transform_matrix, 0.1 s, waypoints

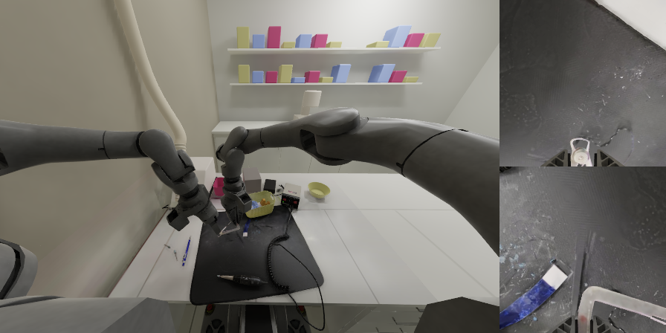R 307 90 107, 0 0 -100, -62 78 -1, 8. L 246 165 136, 16 -18 -97, 75 66 0, 16. Base. Camera -118 26 646, 86 0 -50, 0 -100 0
right matrix: -0.783 -0.622 0.004 0.307 -0.622 0.783 -0.004 0.090 -0.001 -0.006 -1.000 0.107; gripper: 0.008
left matrix: -0.637 0.754 0.157 0.246 0.732 0.656 -0.181 0.165 -0.240 0.000 -0.971 0.136; gripper: 0.016
base: 0.000 0.000 0.000

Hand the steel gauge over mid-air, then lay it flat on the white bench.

right matrix: -0.783 -0.622 -0.002 0.307 -0.622 0.783 -0.002 0.090 0.002 0.000 -1.000 0.107; gripper: 0.000
left matrix: -0.644 0.748 0.162 0.244 0.726 0.664 -0.179 0.163 -0.242 0.003 -0.970 0.134; gripper: 0.036
base: -0.001 0.000 0.000
